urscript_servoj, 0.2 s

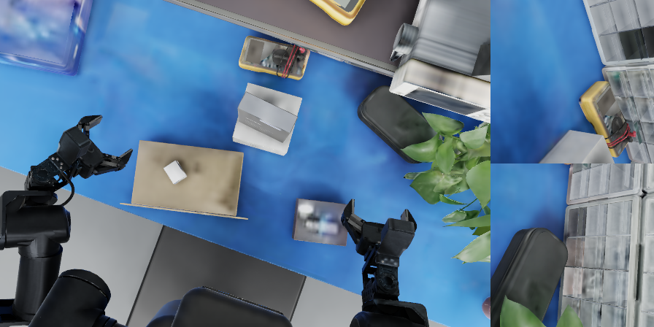R joints 23 -11 -11 -160 -24 83 -4, 352 -237 246, 79 11 -61, 15 -99 1, 107. L joints 38 15 33 -141 -1 45 -54, 307 352 196, 70 -36 -62, -47 -88 -2, 94. Camera 278 38 1279, 6 2 -100, 33 -94 0
servoj([0.4037, -0.1999, -0.1999, -2.7948, -0.4204, 1.4444, -0.0749]) # right
rq_move(0) # right
servoj([0.6621, 0.2548, 0.5818, -2.4551, -0.0093, 0.7842, -0.9501]) # left
rq_move(29) # left

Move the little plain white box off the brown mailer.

servoj([0.8014, 0.2596, 0.4505, -2.4436, 0.0060, 0.6551, -0.8247]) # left
rq_move(51) # left
